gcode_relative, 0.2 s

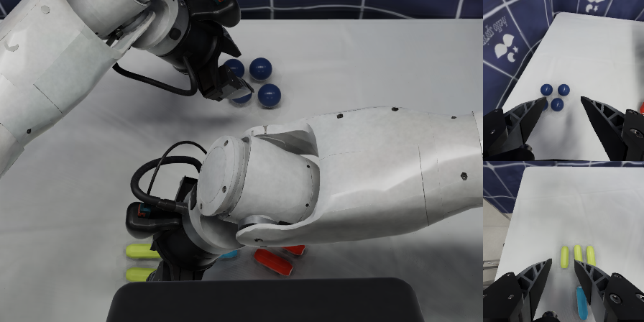R 273 118 73, 0 50 -86, 100 -1 -1, 38. L 536 26 98, 15 -55 -82, -97 -26 0, 59. Camera 4 3 854, 46 2 -89, 1 -100 -2

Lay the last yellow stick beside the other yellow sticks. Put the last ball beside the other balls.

T1 G91 G1 X-0.9 Y-7.3 Z8.2 A-0.1 B-0.2 C0.1 S59.8
T2 G91 G1 X-2.2 Y8.1 Z8.4 A0.0 B0.0 C0.0 S60.0
